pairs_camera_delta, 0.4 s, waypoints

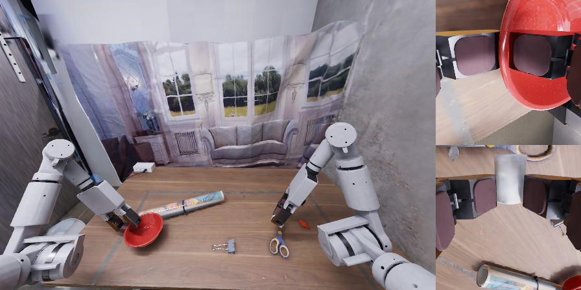R 263 340 678, -33 86 40, -49 20 -85, 23. L -382 402 689, 49 82 31, 85 -36 -39, 4. Base. Camera 717, 0 -89 -46

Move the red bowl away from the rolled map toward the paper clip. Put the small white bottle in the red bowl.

R: position x=+0 y=+0 z=+0 grip=-1 | L: position x=+0 y=-67 z=-35 rotation rx=+0.2 ry=+0.0 rz=+0.0 grip=-1 | base forward=+0 left=+0 turn_left=+0.0
